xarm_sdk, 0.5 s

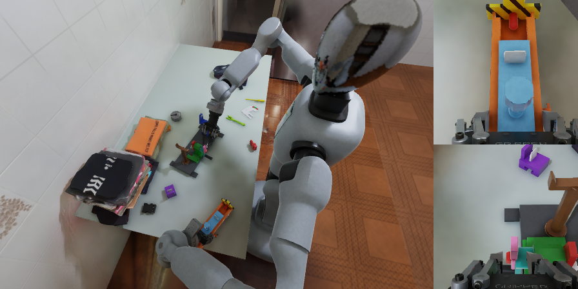R 423 -16 139, 7 59 -80, 99 -13 -1, 27. L 250 367 57, -17 -47 -87, -95 31 2, 60. Camera 134 540 1041, 21 -53 -82, -93 -38 0
right.set_servo_cartesian([423.0, -16.2, 139.5, -179.5, -36.7, 82.5])
right.set_gripper_position(228)
left.set_servo_cartesian([249.7, 367.4, 56.8, 178.6, -29.8, -107.1])
left.set_gripper_position(500)

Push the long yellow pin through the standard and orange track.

right.set_servo_cartesian([398.4, -69.8, 177.1, -180.3, -45.0, 72.5])
right.set_gripper_position(517)
left.set_servo_cartesian([279.2, 325.0, 121.9, 180.0, -29.9, -106.4])
left.set_gripper_position(162)
